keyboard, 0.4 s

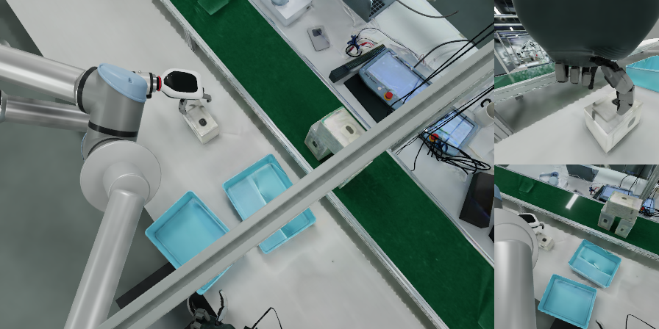R -145 1381 -103, -22 -3 97, -97 -7 -23, 96, tips 39 54 200, 47 167 207, 32 113 125, 3 132 142, -23 143 118. L -205 1381 633, 16 96 -24, 81 1 58, 89, tips -28 64 201, -35 168 209, -19 114 125, -3 124 104, 16 127 84. Camera 1516, 0 96 27, 100 0 0

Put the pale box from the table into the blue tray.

L> d1 s1 z7
